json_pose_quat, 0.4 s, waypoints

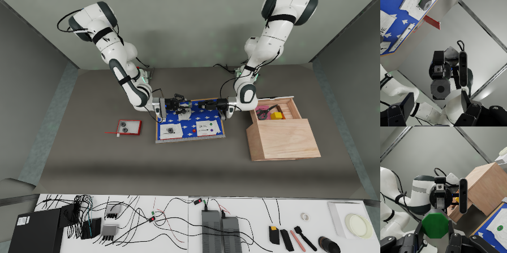R 422 -2 327, 0 100 0, 70 0 -71, 39. L 428 61 327, 0 -100 0, 71 -1 71, 72. Camera 833 38 1054, -33 -4 -94, 0 100 -4
{"right": {"position": [0.422, -0.002, 0.327], "rotation": [0.654, -0.655, -0.266, -0.269], "gripper": 0.039}, "left": {"position": [0.428, 0.061, 0.327], "rotation": [0.651, 0.655, 0.270, -0.271], "gripper": 0.072}}

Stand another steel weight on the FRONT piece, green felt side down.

{"right": {"position": [0.423, -0.002, 0.325], "rotation": [0.653, -0.654, -0.268, -0.272], "gripper": 0.000}, "left": {"position": [0.426, 0.024, 0.330], "rotation": [0.657, 0.659, 0.258, -0.259]}}
